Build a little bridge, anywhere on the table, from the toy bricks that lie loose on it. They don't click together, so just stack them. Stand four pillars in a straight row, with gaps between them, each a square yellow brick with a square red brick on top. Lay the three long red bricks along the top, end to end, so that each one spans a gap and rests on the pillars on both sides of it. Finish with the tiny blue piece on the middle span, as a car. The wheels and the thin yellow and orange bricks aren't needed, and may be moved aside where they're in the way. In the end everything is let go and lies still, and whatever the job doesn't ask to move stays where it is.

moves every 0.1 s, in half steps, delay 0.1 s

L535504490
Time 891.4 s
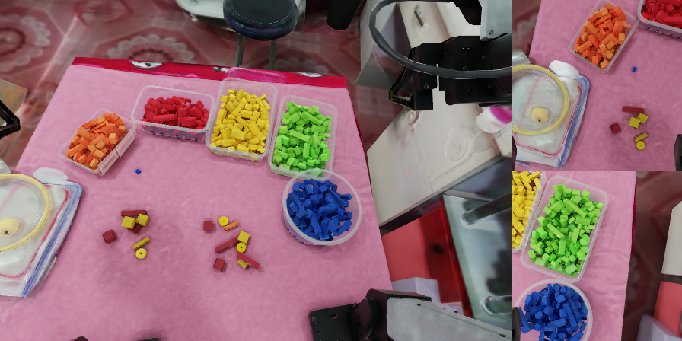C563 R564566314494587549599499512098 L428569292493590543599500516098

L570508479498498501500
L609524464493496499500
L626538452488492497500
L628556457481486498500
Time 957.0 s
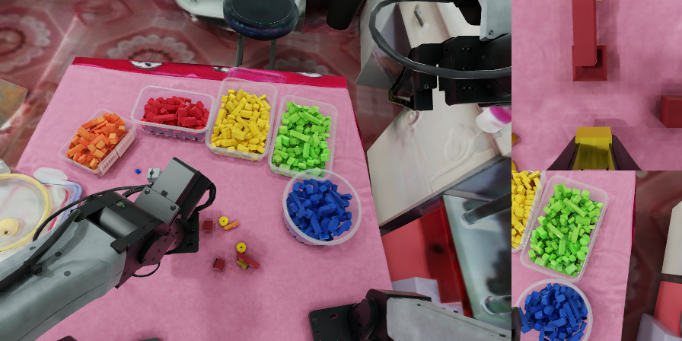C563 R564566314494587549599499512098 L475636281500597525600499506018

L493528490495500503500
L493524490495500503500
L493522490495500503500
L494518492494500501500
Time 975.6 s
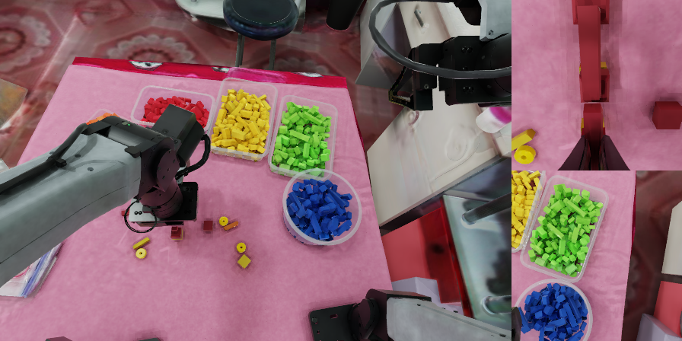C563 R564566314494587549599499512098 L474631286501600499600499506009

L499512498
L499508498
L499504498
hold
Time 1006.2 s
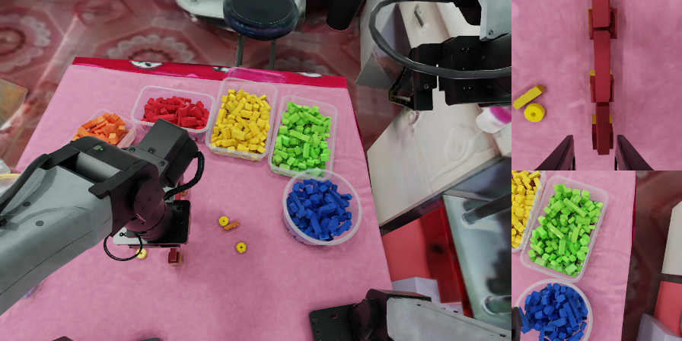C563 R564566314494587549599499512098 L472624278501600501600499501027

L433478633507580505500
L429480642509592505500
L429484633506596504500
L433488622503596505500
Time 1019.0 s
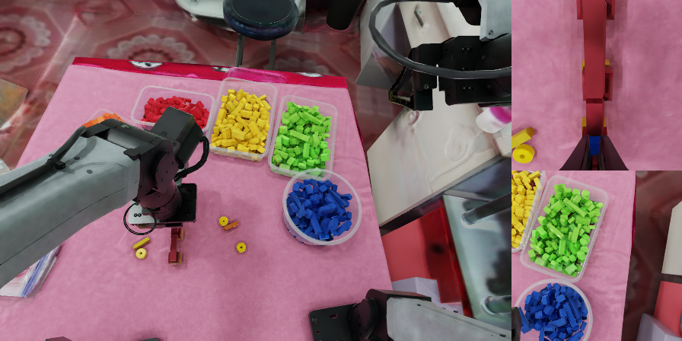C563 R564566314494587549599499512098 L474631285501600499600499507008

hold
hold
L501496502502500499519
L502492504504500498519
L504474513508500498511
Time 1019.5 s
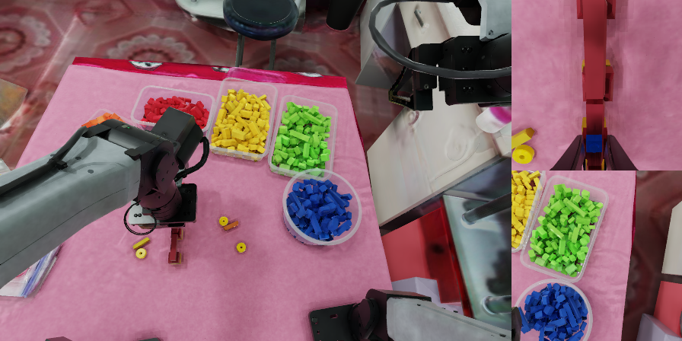C563 R564566314494587549599499512098 L474631285501600499600499507020

L509456522513500496500
L509444522513500496500
L509434522513500496500
L507424519513500496500
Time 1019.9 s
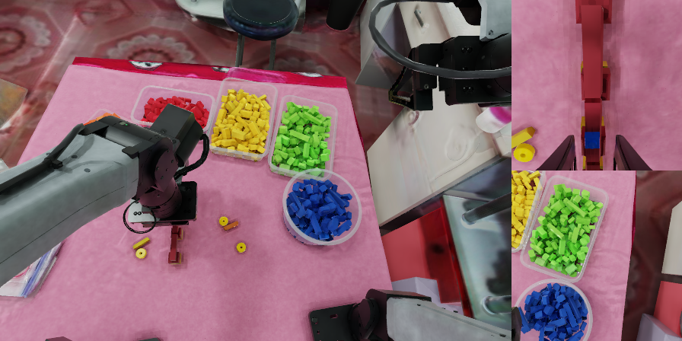C563 R564566314494587549599499512098 L474629286501600500600499507026

L505420515513500496500
L509410518521500498540
L511404519530500501540
L507402523535500503540
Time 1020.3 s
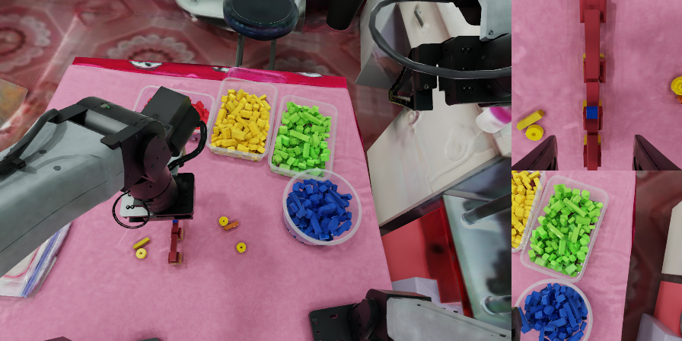C563 R564566314494587549599499512098 L474620286502600503600498507056

L504402522535500503534
L502414521530498503521
L503424519528498502505
L507434514524498499500
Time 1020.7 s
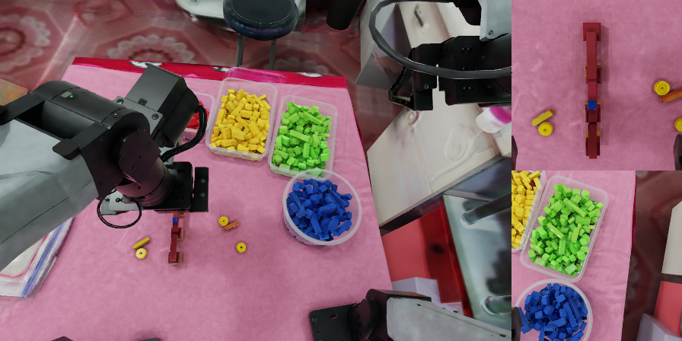C563 R564566314494587549599499512098 L474610288500599515600499506098

L509438509521498498500
L501472511511498499500
L492504511501498502500
L491506509
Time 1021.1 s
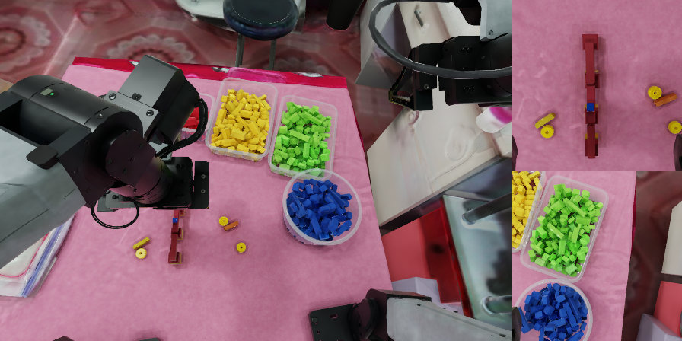C563 R564566314494587549599499512098 L474607289500598520600499506098

L495506507
hold
hold
hold
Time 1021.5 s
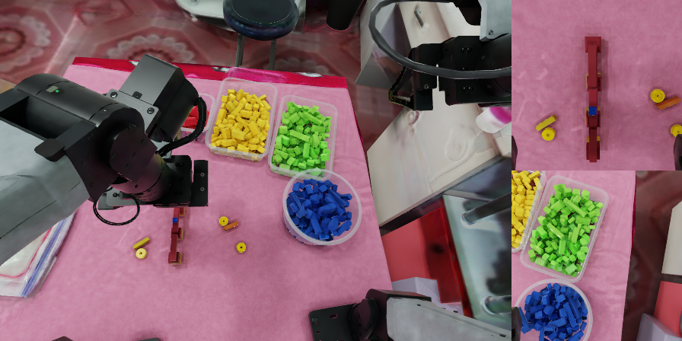C563 R564566314494587549599499512098 L474608290500598519600499506098

hold
hold
hold
hold
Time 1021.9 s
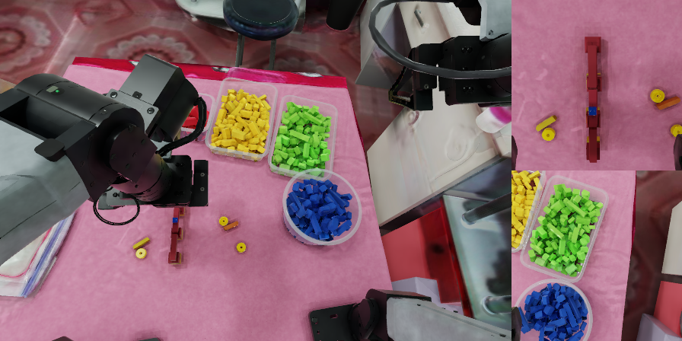C563 R564566314494587549599499512098 L474608290500598519600499506098

hold
hold
hold
hold
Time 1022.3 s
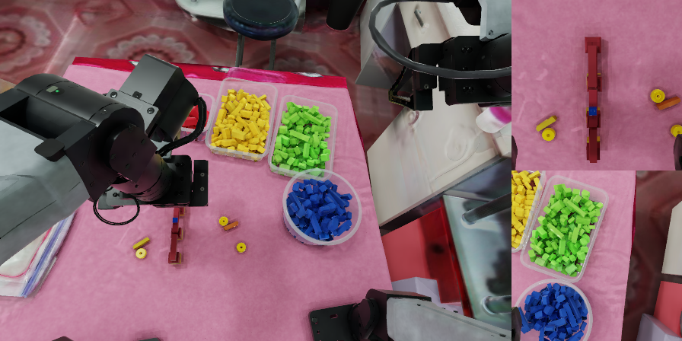C563 R564566314494587549599499512098 L474608290499598519600499506098

hold
hold
hold
hold
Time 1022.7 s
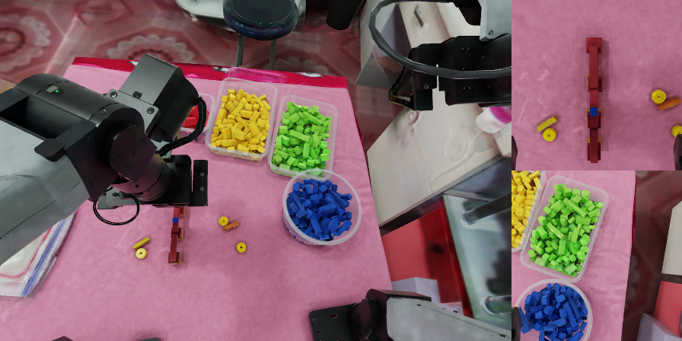C563 R564566314494587549599499512098 L474608290499598519600500506098

done
